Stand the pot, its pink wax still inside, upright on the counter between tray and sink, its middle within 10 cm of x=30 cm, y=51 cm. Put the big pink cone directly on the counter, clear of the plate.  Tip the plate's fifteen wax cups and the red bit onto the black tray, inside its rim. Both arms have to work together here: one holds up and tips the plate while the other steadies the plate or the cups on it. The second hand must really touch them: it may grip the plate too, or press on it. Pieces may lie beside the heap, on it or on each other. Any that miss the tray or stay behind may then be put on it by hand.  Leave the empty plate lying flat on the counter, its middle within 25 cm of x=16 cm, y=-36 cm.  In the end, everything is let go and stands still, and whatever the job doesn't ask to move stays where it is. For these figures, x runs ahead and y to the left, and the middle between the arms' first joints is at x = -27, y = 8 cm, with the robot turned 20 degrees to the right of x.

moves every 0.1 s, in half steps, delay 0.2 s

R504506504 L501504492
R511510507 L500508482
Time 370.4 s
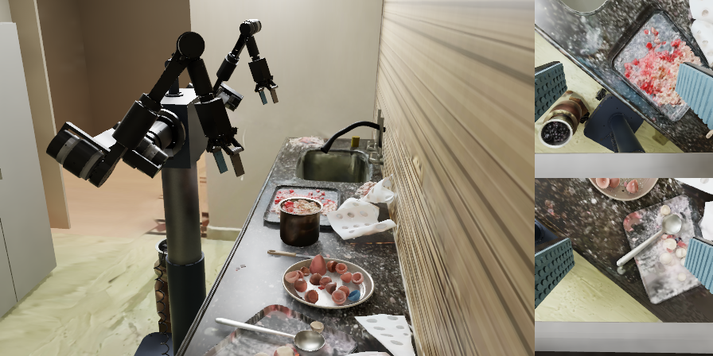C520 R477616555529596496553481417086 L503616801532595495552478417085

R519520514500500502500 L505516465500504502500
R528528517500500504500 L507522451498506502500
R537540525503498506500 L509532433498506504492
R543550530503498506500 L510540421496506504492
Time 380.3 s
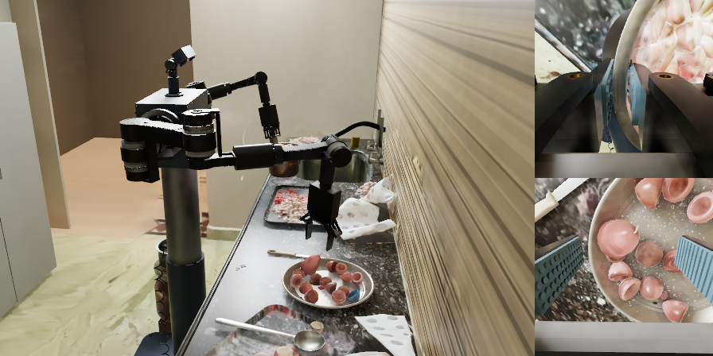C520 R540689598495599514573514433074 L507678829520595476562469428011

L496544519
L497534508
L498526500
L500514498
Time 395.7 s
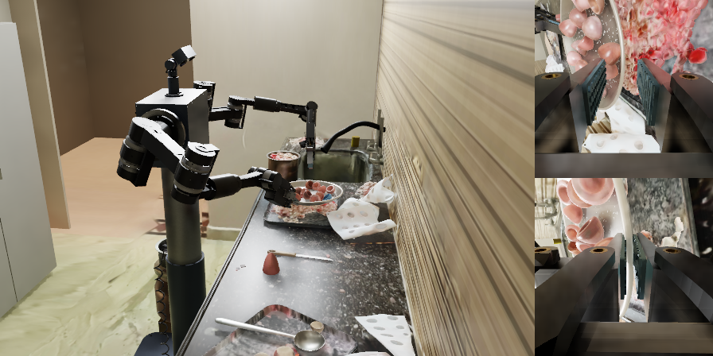C520 R527691694544557569470582452005 L547680772494559419510581558026

R499498514 L503504494
R501498506
hold
hold
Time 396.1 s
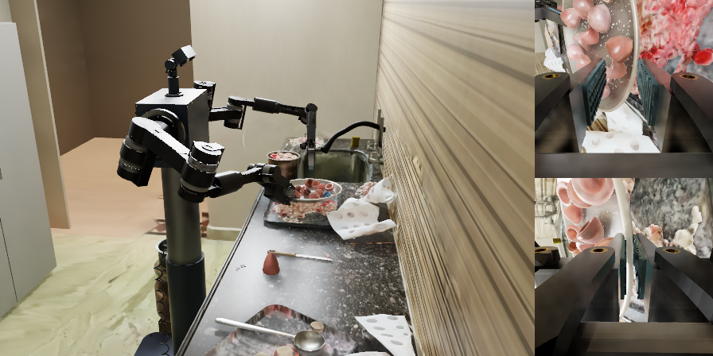C520 R527691698544557569471582451005 L548681770495558419507581558026

hold
hold
hold
hold
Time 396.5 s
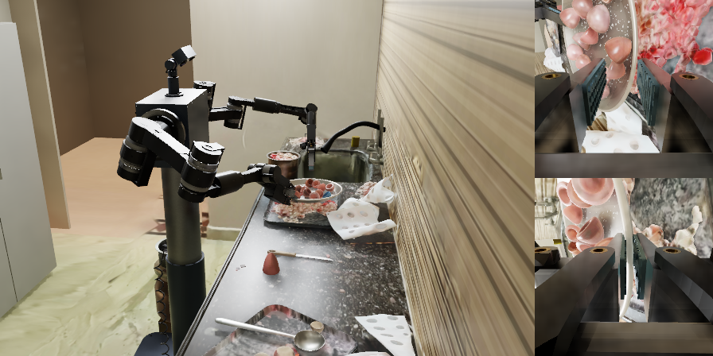C520 R527690698544557569470582452005 L548681770495558419507581558026

hold
L496504502
L494508505498500500500
L494518497496500500500
L491526489
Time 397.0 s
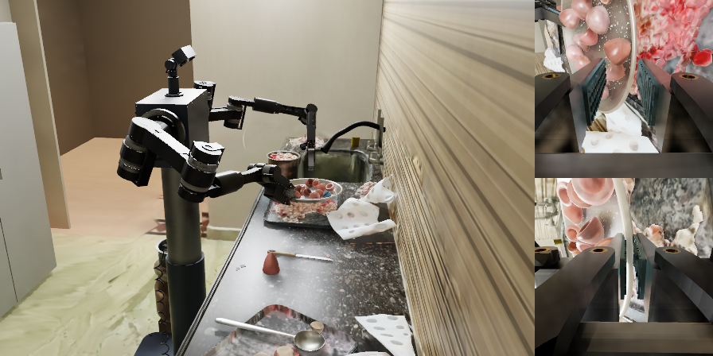C520 R527690698544557570470582452005 L547681770494558418507582557026

L490530477498500502500
L491534469
L494532462
L496526462
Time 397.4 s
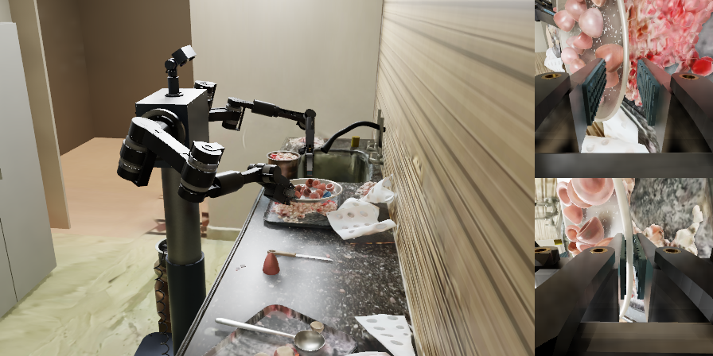C520 R527690698544557570470582452005 L546688767494556418506583556026

L497518470498500500494
L498514478498500500494
L499510486500500500495
L499506492
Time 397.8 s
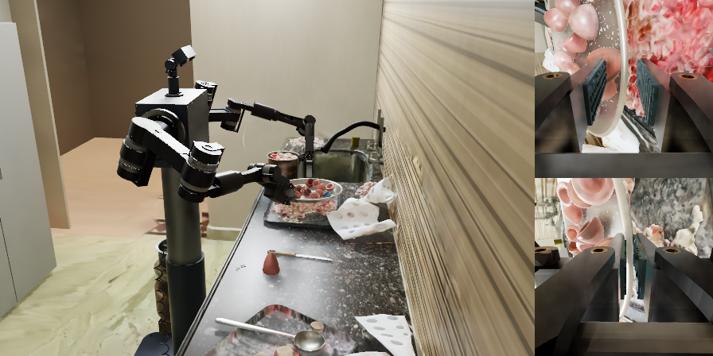C520 R527690698544557570470582452005 L545692760494556417506583555020

L500502496500500500480
L500500498500500500480
L500500500500500500490
L500500500500498502495
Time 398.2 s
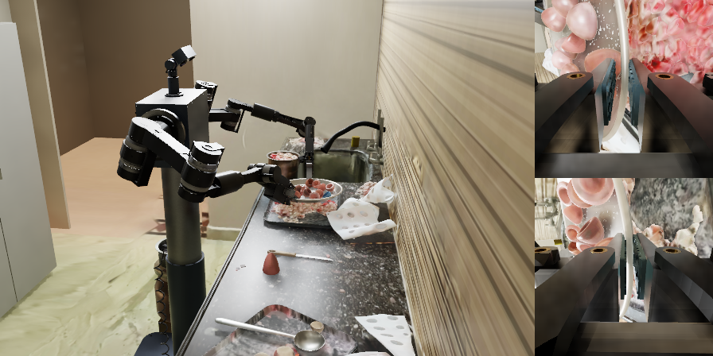C520 R527690698544557570469582453005 L545693759494556417508583556005

L500500500500498502495
L500500500500498502495
hold
hold
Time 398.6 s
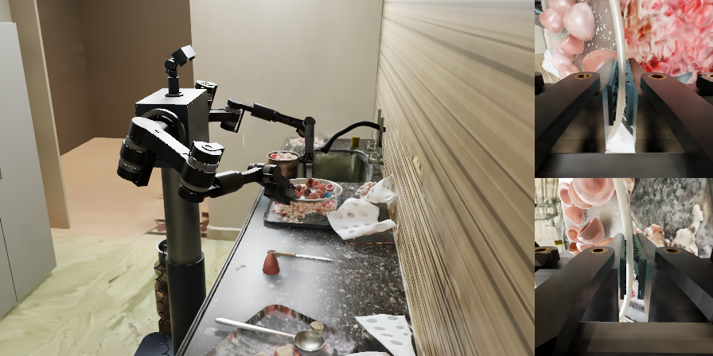C520 R527690698544557570469582453005 L545693759494556417507583556005

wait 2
R504498498 L506498499500500498495
R510500497500500496495 L510496497500500496495
R520500496499498490495 L518496494499500490495
R528500495501498486495 L526494495499498486495
